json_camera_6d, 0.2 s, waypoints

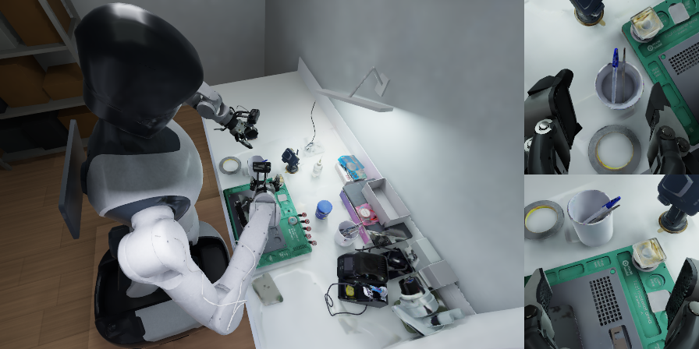R 12 15 1092, 1 -50 87, 100 2 0, 105. L -43 -149 1166, 68 54 49, -23 79 -56, 59. Camera 1085, 1 -58 -82
{"right": {"position": [0.012, 0.015, 1.092], "rotation": [0.017, -0.868, -0.496, 1.000, 0.022, -0.004], "gripper": 0.105}, "left": {"position": [-0.043, -0.149, 1.166], "rotation": [0.691, -0.273, -0.669, -0.231, 0.794, -0.562], "gripper": 0.059}}

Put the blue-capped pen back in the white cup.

{"done": true}
